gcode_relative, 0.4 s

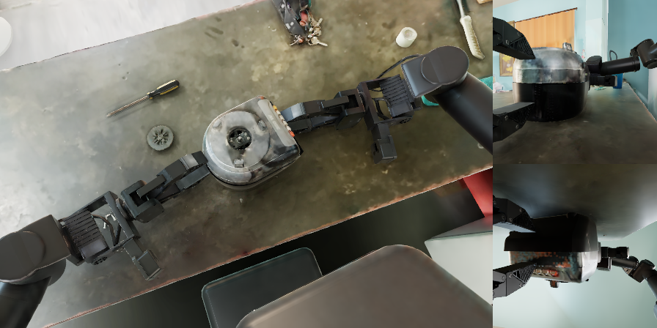R 402 -126 58, 14 99 -1, 0 1 100, 48. L 367 59 68, 29 -96 -5, 0 5 -100, 66. Camera 167 39 653, 28 -10 -96, -33 -95 0

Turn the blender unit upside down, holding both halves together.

T1 G91 G1 X0.7 Y-1.8 Z0.1 A0.0 B0.0 C-0.3 S36.3
T2 G91 G1 X-0.2 Y2.2 Z-0.2 A0.0 B0.2 C-0.3 S52.8
